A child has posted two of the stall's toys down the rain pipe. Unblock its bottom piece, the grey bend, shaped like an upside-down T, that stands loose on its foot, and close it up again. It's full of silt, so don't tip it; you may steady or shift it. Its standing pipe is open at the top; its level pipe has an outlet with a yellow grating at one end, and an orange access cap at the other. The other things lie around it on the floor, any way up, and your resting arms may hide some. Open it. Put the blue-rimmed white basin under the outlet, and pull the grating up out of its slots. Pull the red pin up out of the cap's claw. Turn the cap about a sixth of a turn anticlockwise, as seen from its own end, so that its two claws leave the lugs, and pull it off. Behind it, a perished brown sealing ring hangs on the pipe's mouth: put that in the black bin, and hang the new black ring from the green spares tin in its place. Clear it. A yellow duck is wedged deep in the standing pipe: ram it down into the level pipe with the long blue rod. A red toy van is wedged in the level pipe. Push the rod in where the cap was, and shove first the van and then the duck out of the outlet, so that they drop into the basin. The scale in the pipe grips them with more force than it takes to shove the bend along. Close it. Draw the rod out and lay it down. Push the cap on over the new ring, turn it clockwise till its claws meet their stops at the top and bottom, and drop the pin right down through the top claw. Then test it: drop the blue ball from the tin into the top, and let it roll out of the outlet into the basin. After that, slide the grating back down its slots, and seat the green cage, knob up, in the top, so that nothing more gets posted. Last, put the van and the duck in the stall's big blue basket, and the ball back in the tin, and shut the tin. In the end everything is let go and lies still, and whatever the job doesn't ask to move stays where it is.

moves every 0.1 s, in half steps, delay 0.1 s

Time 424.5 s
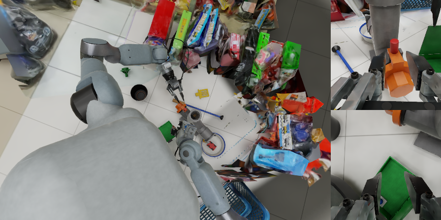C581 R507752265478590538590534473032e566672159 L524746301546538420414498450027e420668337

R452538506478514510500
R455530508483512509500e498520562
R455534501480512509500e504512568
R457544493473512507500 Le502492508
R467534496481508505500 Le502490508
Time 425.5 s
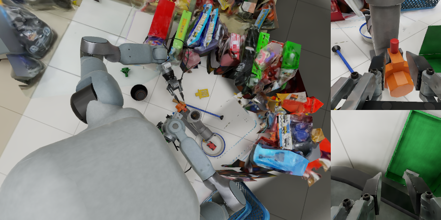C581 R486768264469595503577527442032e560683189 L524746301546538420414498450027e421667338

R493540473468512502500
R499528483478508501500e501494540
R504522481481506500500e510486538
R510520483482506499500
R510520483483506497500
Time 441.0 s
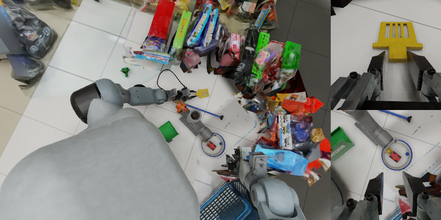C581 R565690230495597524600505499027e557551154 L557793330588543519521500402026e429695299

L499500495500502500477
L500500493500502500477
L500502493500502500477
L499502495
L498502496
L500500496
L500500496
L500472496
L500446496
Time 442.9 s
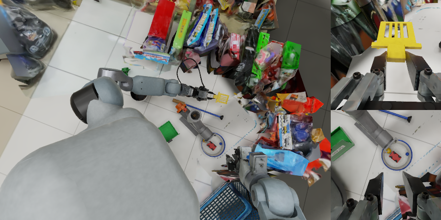C581 R565690230495597524600505499027e557551154 L581762315592539494480532408024e431689316

L544456450523532500490
L543458451524532498490
L535464449523532500490
L529470448523530500490
L523474446524530498490e531494514
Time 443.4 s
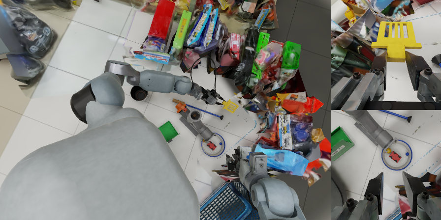C581 R565690230495597524600505499027e557551154 L591753302587543477456551426024e440687323

L519478441523532500490
L517480440522530499490
L517480440523530497490
L508488440524532498490
L504490439524532498490
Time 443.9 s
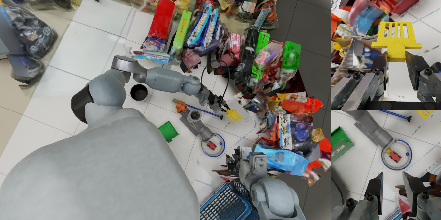C581 R565690230495597524600505499027e557551154 L594750288579549464439565454024e448685327

L500492442523530497490
L498494441523532497490
L495498443523532497490
L495496446522530495490
L493498446523530493490
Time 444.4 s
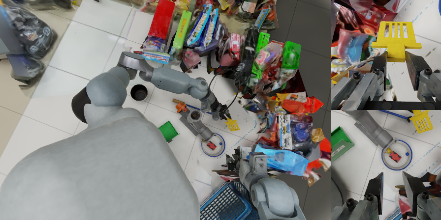C581 R565690230495597524600505499027e557551154 L593750275570556455433573487024e456682330

L490500447523532493490
L488498451523532493490
L489498456521530492490
L489496456521530492490
L490496459522530490490
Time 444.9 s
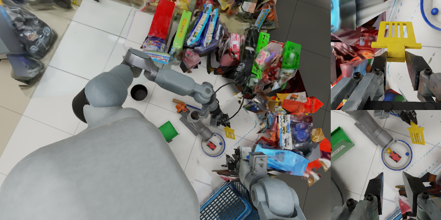C581 R565690230495597524600505499027e557551154 L590751264560562450439576521024e462680332

L490494462522530490490
L490494466521530489490
L491492469522530487490
L490492473522530487490
L491488472521530489490
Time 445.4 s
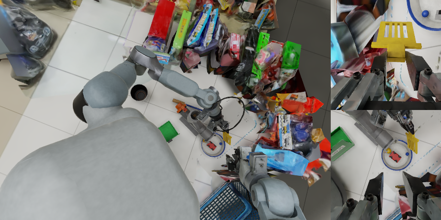C581 R565690230495597524600505499027e557551154 L587751257553567449456574551024e468677334

L494488475521530489490e521490503
L492486479522530487490e523488505
L493488481522530487490
L493486481522530487490
L493486484522530490490
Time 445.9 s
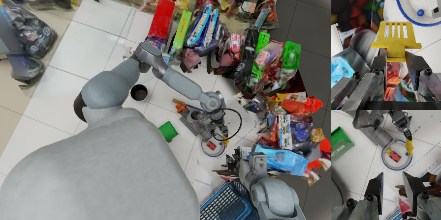C581 R565690230495597524600505499027e557551154 L585749253547573449481564574024e474673336

L490484482522530490490
L493484484522530487490e540458519
L489486484521532489490e543450521
L488486488522532490490
L487486487522532490490
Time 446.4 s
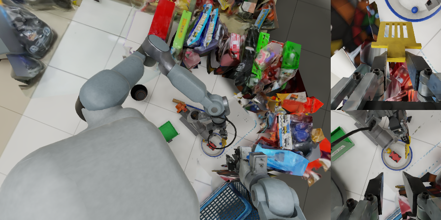C581 R565690230495597524600505499027e557551154 L583746251541578453509548587024e483664340

L484486483521532492490
L482488487520532494490e553436513
L482488487521532492490e557426514
L481492496524532491490
L476494493522532495490
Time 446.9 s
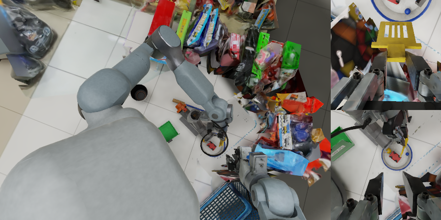C581 R565690230495597524600505499027e557551154 L580744250534585459537528589024e494652342

L474494493523532497490e550436498
L475494494521532496490e557424495
L487496499514520497490
L486500503513514498490
L483500501513518498490e534448490
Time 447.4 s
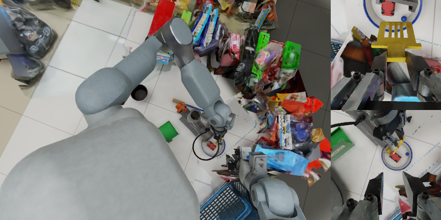C581 R565690230495597524600505499027e557551154 L575743250528590467557512581024e503639341

L482498499513520498490e541434487
L487500506510514499490
L486500503510512499490
L485502502512514500490e533446480
L485500498510514499490e538436476
